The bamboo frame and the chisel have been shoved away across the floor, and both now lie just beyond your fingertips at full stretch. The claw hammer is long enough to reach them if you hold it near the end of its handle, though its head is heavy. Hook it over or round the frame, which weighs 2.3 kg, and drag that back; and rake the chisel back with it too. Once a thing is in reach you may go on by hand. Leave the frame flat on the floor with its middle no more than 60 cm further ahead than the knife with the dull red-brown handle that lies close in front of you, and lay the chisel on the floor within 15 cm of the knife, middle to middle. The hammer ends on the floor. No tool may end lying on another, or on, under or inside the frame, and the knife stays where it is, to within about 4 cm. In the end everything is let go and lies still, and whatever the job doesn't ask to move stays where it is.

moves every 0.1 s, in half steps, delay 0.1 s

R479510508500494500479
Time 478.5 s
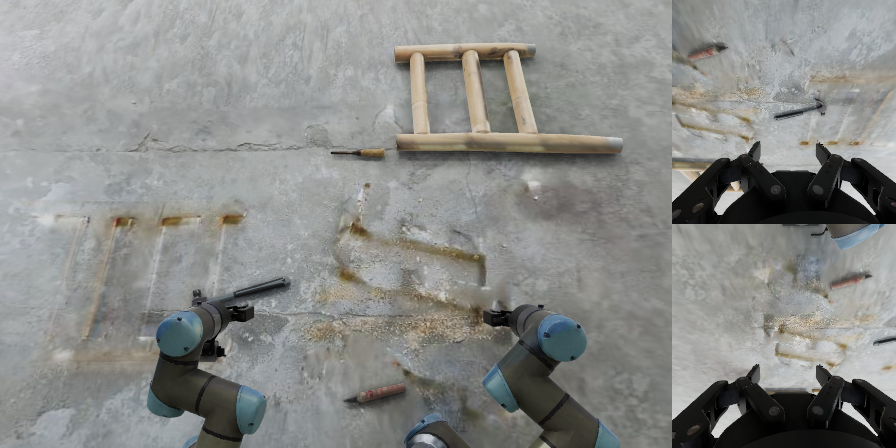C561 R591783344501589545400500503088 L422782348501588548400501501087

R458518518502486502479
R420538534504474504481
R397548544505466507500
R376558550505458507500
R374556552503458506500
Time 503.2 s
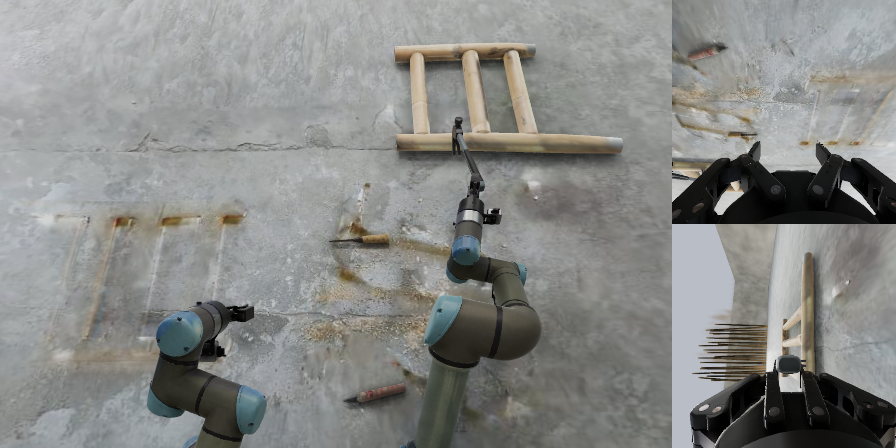C561 R598825472524523594502597476029 L422782348501588548400501501087

R616510582
R616510582502498500490
R616510584
R614510584502498500490
R614510582504498500490
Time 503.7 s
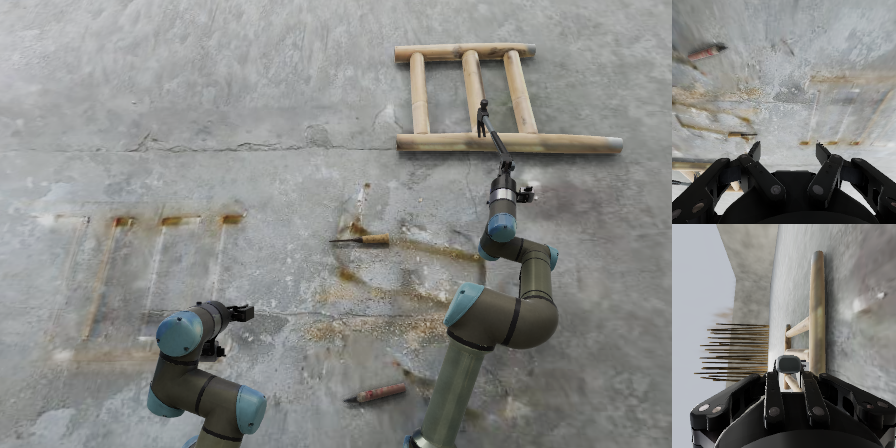C561 R624826491522521595502597478029 L422782348501588548400501501087

R613510578
R607510575502496500490
R581510556
R558510540
R526510519
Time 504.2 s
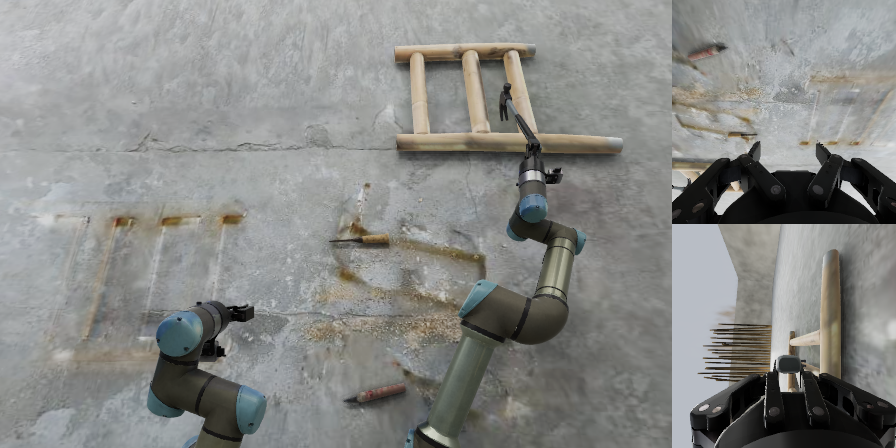C561 R647826507520519596503598480029 L422782348501588548400501501087

R513508509
R502508500
R500508500
R500508500
R500508500
R500506500
R502504500
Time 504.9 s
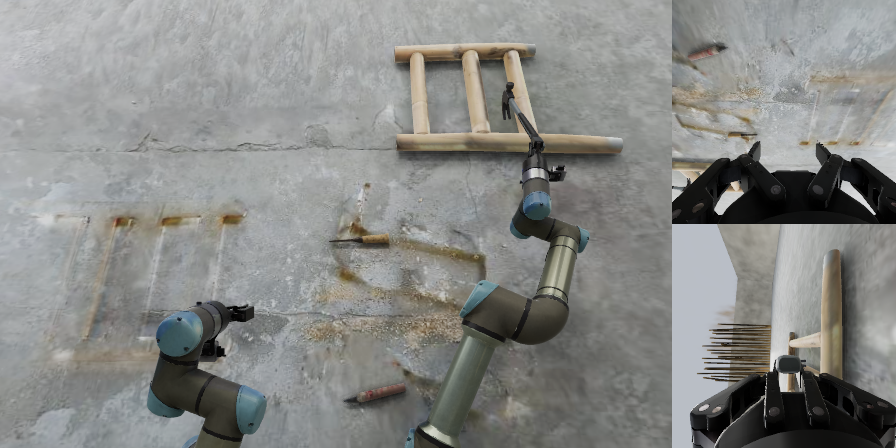C561 R649827509520519596503598480029 L422782348501588548400501501087

hold
hold
hold
hold
R504516502500498500490
R507534507498496500490
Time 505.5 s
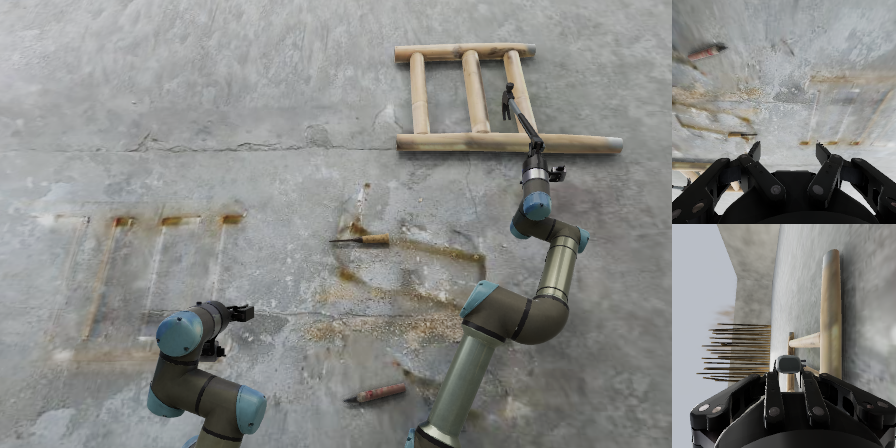C561 R649828509520520596503598479029 L422782348501588548400501501087

R511556511496492500490
R513566513494492499490
R513572515492490499490
R513572515492490499490
R511560513494492499490
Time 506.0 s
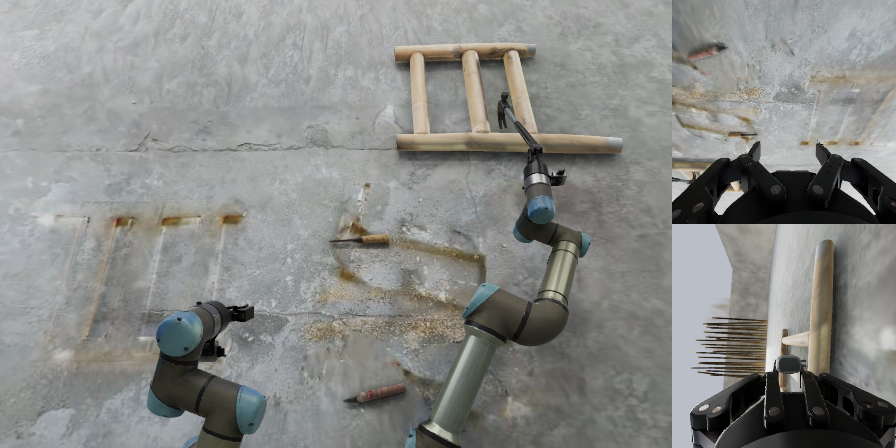C561 R651842512514524596505597475029 L422782348501588548400501501087

R509548509496494500490
R506526505
R502512502
hold
hold
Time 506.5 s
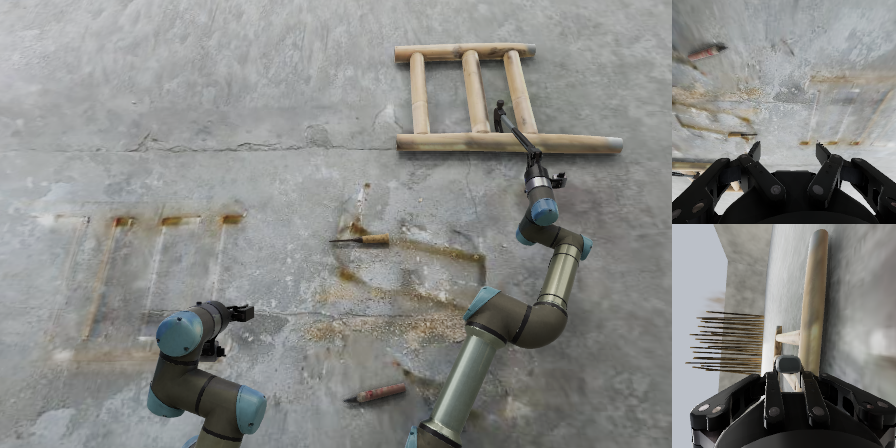C561 R653848513511525596506596474029 L422782348501588548400501501087

hold
R500500498
R501500494
R501500492
R503488490
R503486492
R503488490
R503488492
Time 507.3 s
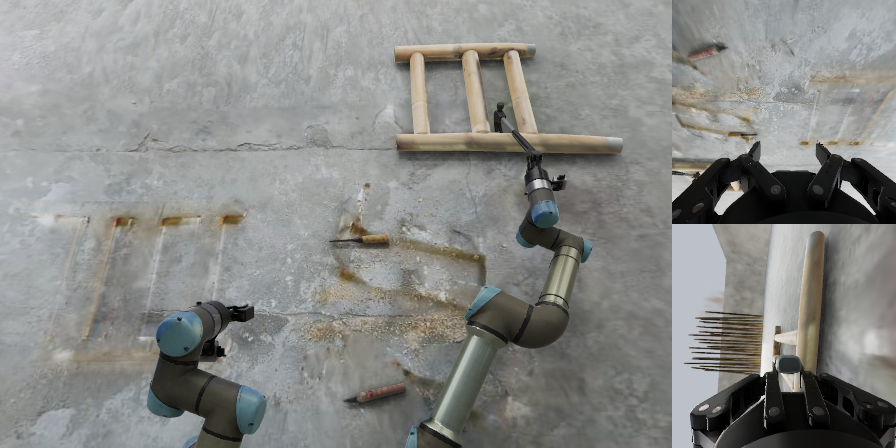C561 R653849511511526596506596473029 L422782348501588548400501501087

R503490490
R503490490498500498490
R503490488
R503488488
R505488486
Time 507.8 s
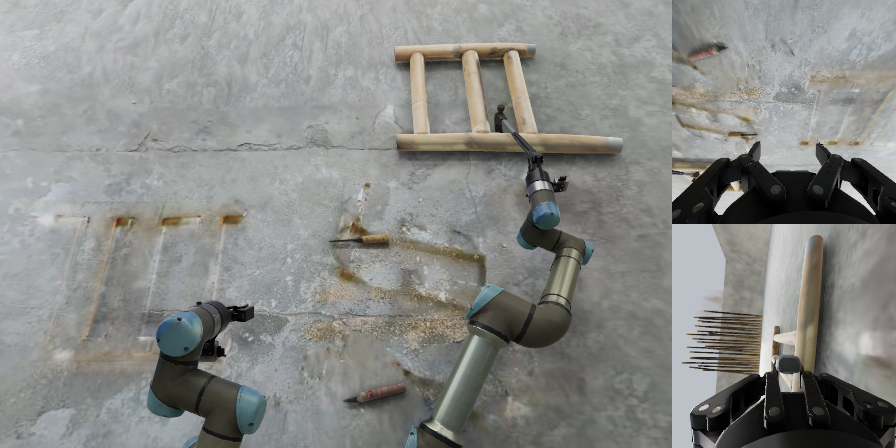C561 R653849509511527596506596472029 L422782348501588548400501501087

R506486484
R506486482
R506486481498500500490
R508484477
R511478473498500498490
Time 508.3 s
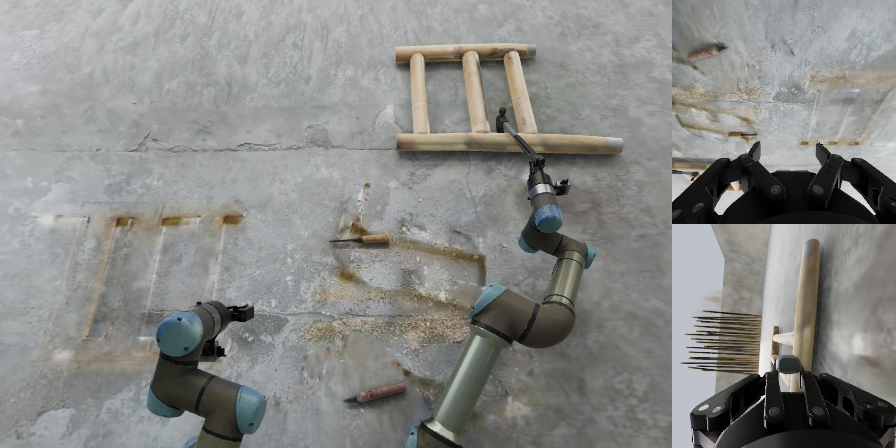C561 R654850506511528595506596471029 L422782348501588548400501501087

R512470459496500498490
R513468453
R510476479
R510470459496500498490
R513470467
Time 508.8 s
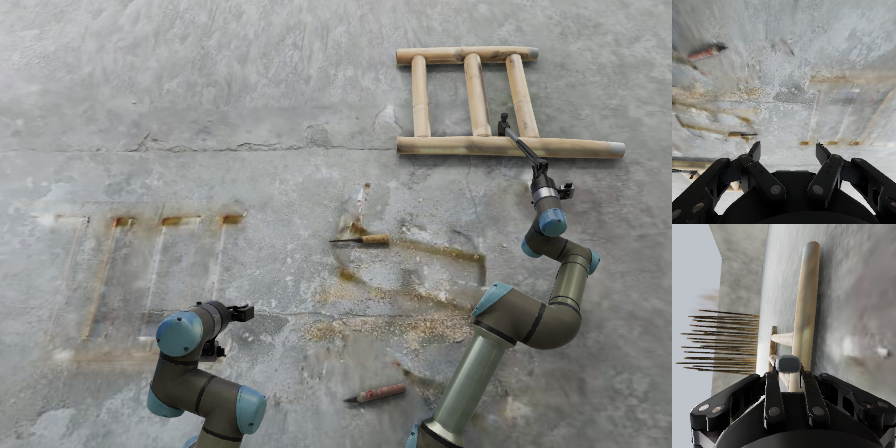C561 R655849501511530595506595469029 L422782348501588548400501501087

R516460445494500497490
R512478477
R506482479
R509480475498500498490
R511478467
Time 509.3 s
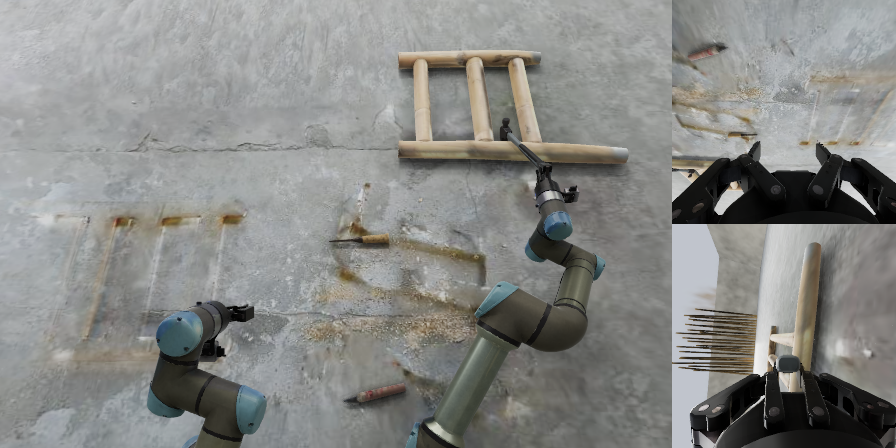C561 R657846493511533594507594466029 L422782348501588548400501501087

R510480479
R510480479500502498490
R508478477
R511476467498500498490
R510480477
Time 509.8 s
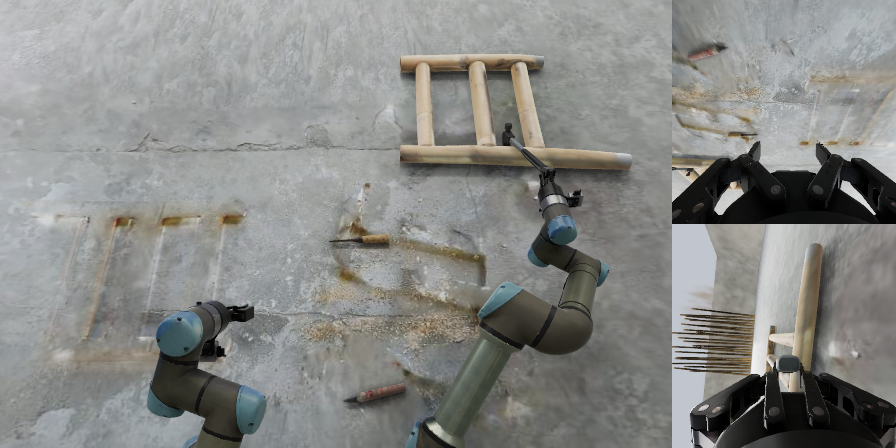C561 R658845488511535593508593464029 L422782348501588548400501501087

R508480477498500498490
R509480475
R511478467496500498490
R510480479
R508480479
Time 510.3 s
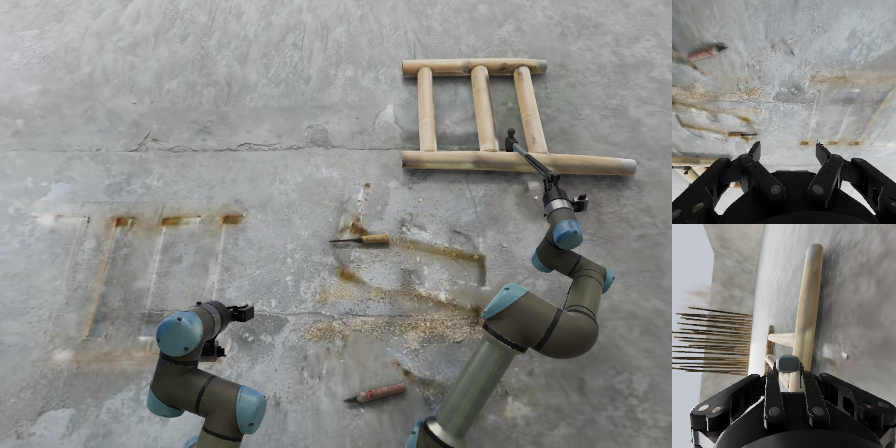C561 R660844482511537592508592462029 L422782348501588548400501501087

R509482475500502498490
R511478467498502498490
R508480477
R508480479
R510474459496500498490
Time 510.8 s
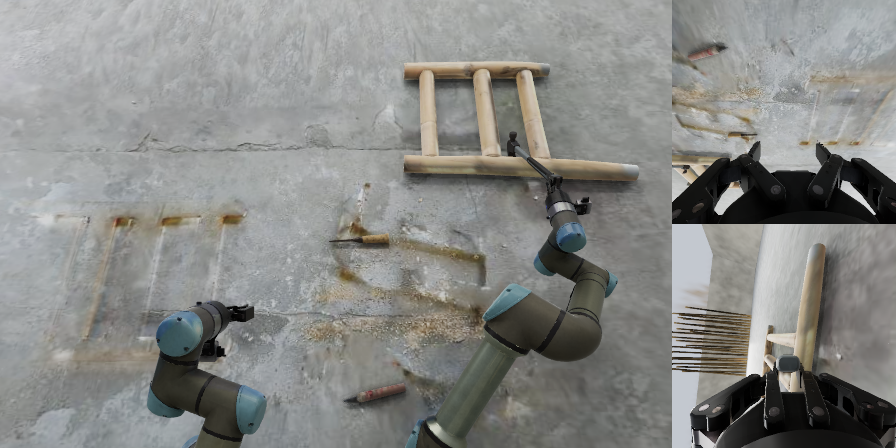C561 R661843477512539591509591459029 L422782348501588548400501501087

R513478467
R508482477
R508482479498500498490
R509480475
R512478465496500498490
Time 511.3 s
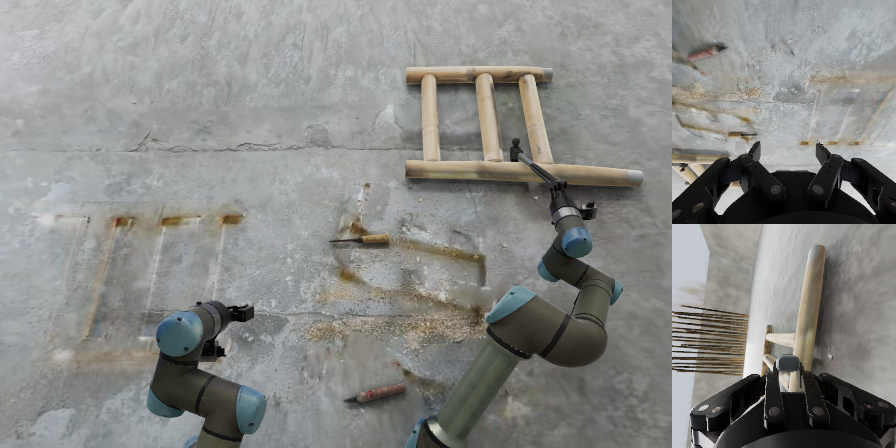C561 R662842472512541590509590458029 L422782348501588548400501501087

R508482477
R508482479
R508482477498500498490
R509480467
R508480477
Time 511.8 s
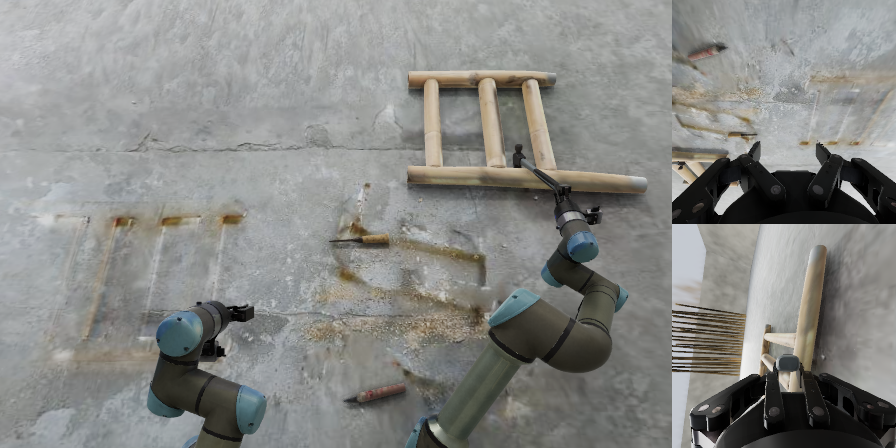C561 R664840465512544589510589455029 L422782348501588548400501501087

R506482477500500498490
R509478475498500498490
R510476459
R512476479
R513470453496500498490
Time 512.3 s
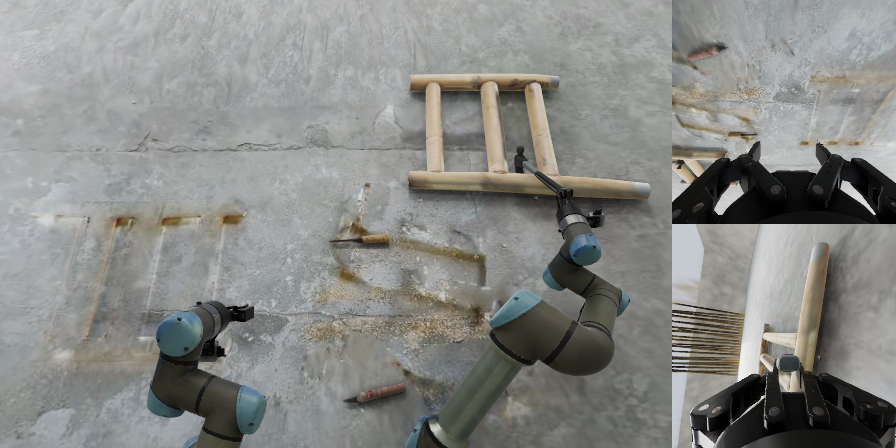C561 R664841463512545589510588454029 L422782348501588548400501501087

R515470451
R512482465496500498490
R506484479
R508484479
R509484475498500498490
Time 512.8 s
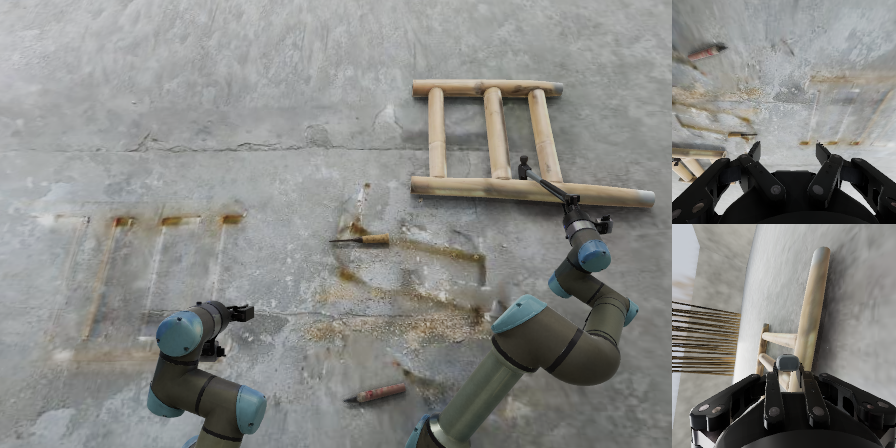C561 R667838455512548587511586451029 L422782348501588548400501501087

R509482467
R508482477
R506484479498502498490
R507482475
R509482467496500498490
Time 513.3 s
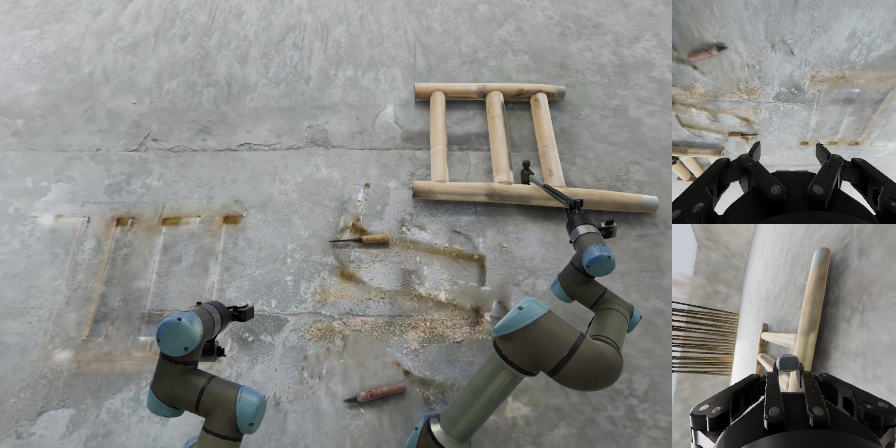C561 R668837449513550586511585449029 L422782348501588548400501501087

R508484477
R508484479498500498490
R509484475
R511484467496500498490
R508486477
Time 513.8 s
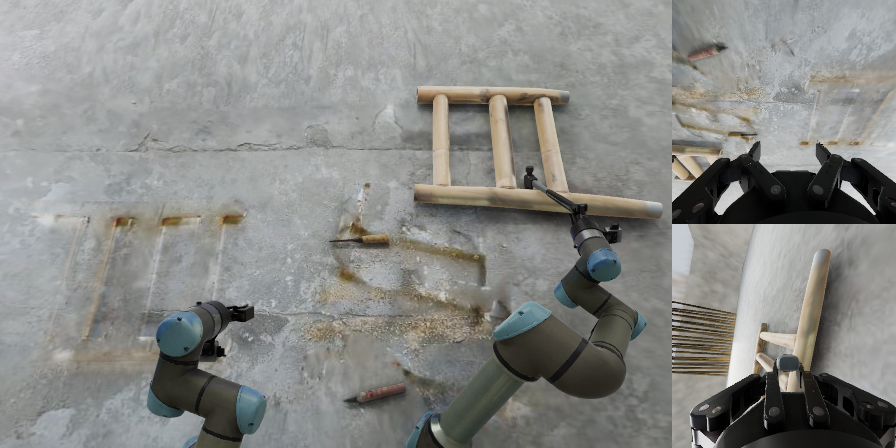C561 R669836444513552585512584447029 L422782348501588548400501501087

R506486477
R507488475
R510488465
R508486479
R506486479
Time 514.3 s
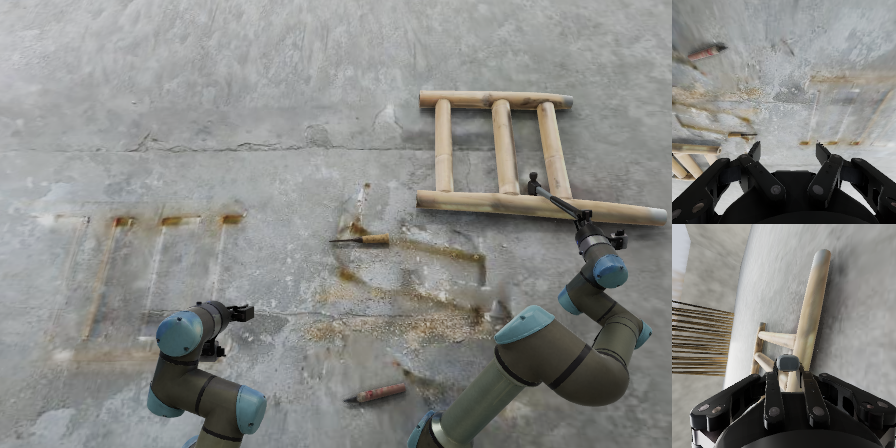C561 R671835437513553584512583446029 L422782348501588548400501501087

R506486477
R509488467
R506488477
R506488477
R507488475
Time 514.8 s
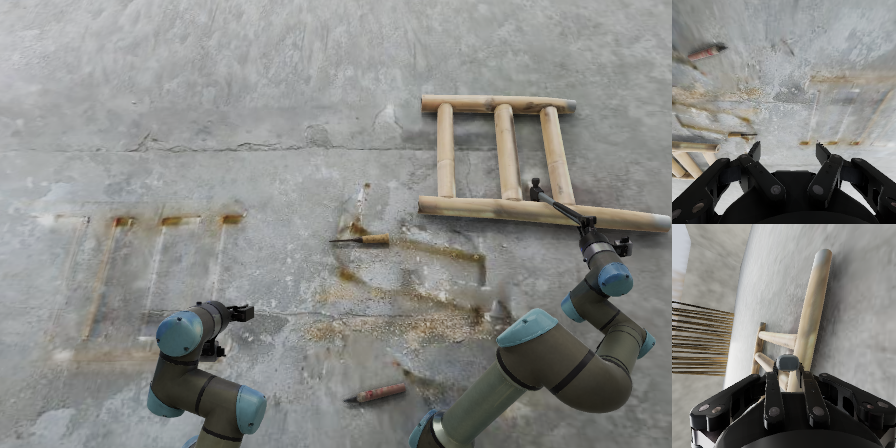C561 R672835432513553584512583446029 L422782348501588548400501501087

R509488467
R509488467
R506488479
R506488479
R507488475
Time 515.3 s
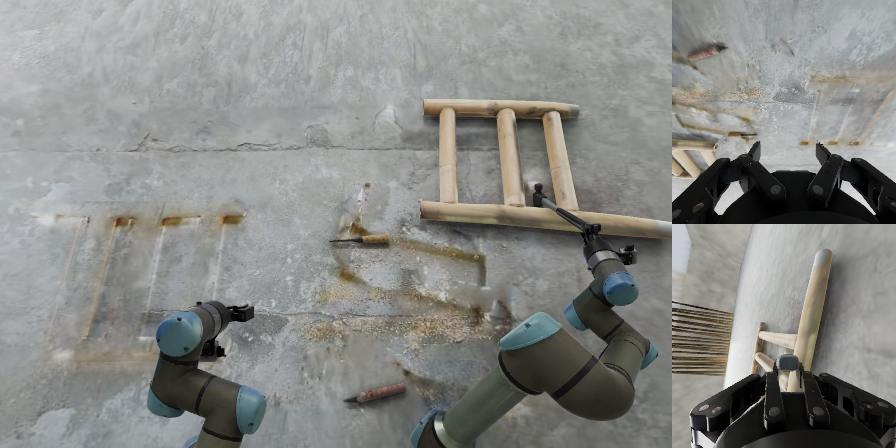C561 R674835426513553584512583446029 L422782348501588548400501501087

R510488465
R509488467
R506488479
R506488479
R507488475
